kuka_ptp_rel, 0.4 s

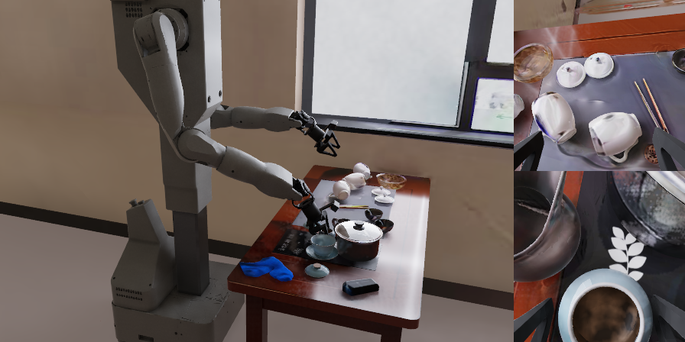R joints -20 -16 40 56 -43 -28 -17, 643 -143 23, 55 6 -83, 11 -99 0, 79. L joints -5 9 -1 -97 1 41 0, 603 285 231, 78 7 -62, -2 -99 -15, 89. Torso joints -152. Base. Camera 880 -1814 892, -28 90 -34, 96 30 0

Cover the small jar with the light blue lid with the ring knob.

R: PTP_REL {A1 4.49, A2 -3.04, A3 -2.39, A4 11.94, A5 -1.78, A6 -4.88, A7 -5.49}
R: GRIP(80.1)
